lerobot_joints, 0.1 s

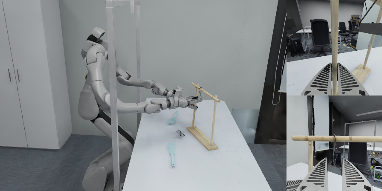R joints -54 -40 -43 -93 41 11 -9, 567 -65 304, 90 44 0, 44 -90 0, 44. L joints 58 22 33 -96 -30 23 15, 566 33 194, 89 -31 -34, -32 -95 1, 16. Base. Camera 301 -1808 955, -7 94 -34, 100 7 0
{"right_j1.pos": -53.9, "right_j2.pos": -39.9, "right_j3.pos": -43.4, "right_j4.pos": -93.1, "right_j5.pos": 40.5, "right_j6.pos": 10.7, "right_j7.pos": -8.8, "right_grip.pos": 37, "left_j1.pos": 57.8, "left_j2.pos": 21.9, "left_j3.pos": 32.7, "left_j4.pos": -95.8, "left_j5.pos": -30.4, "left_j6.pos": 23.1, "left_j7.pos": 14.9, "left_grip.pos": 13, "forward.pos": 0.0, "left.pos": 0.0, "turn_left.pos": 0.0}

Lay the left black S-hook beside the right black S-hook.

{"right_j1.pos": -52.3, "right_j2.pos": -38.3, "right_j3.pos": -43.7, "right_j4.pos": -91.1, "right_j5.pos": 40.3, "right_j6.pos": 10.5, "right_j7.pos": -8.3, "right_grip.pos": 38, "left_j1.pos": 57.8, "left_j2.pos": 21.9, "left_j3.pos": 32.7, "left_j4.pos": -95.8, "left_j5.pos": -30.4, "left_j6.pos": 23.1, "left_j7.pos": 14.9, "left_grip.pos": 0, "forward.pos": -0.2, "left.pos": -0.1, "turn_left.pos": 0.0}
